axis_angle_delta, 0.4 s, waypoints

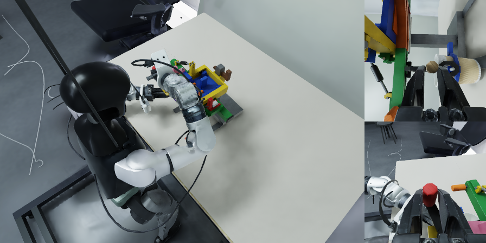R 257 130 247, 17 90 -40, 98 -18 0, 17. L 293 109 112, 75 -67 1, 0 -1 -100, 15. Camera -35 -357 824, 34 40 -85, 76 -65 0

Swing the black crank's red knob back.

right position: 1.2 0.1 -0.1; rotation: -0.56 -0.65 -0.51 0.7; gripper: 1.2
left position: 0.0 0.0 0.0; rotation: -0.64 -0.15 -0.75 0.1; gripper: 1.0
